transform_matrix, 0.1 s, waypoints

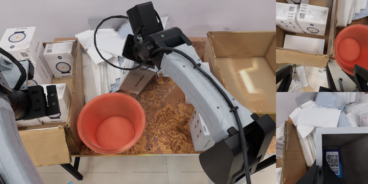R 468 57 309, 70 24 -67, -5 -92 -38, 5. L 238 306 330, 47 12 -87, 24 -97 0, 98. Camera -9 51 720, 60 -1 -80, -1 -100 0
right matrix: 0.711 -0.053 0.701 0.468 -0.305 -0.921 0.240 0.057 0.633 -0.385 -0.671 0.309; gripper: 0.005
left matrix: 0.848 0.244 0.471 0.238 0.212 -0.970 0.121 0.306 0.487 -0.003 -0.874 0.330; gripper: 0.098

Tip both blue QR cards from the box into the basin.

right matrix: 0.673 -0.056 0.738 0.467 -0.480 -0.792 0.377 0.103 0.564 -0.608 -0.560 0.332; gripper: 0.000
left matrix: 0.824 0.301 0.480 0.219 0.263 -0.954 0.146 0.332 0.502 0.006 -0.865 0.339
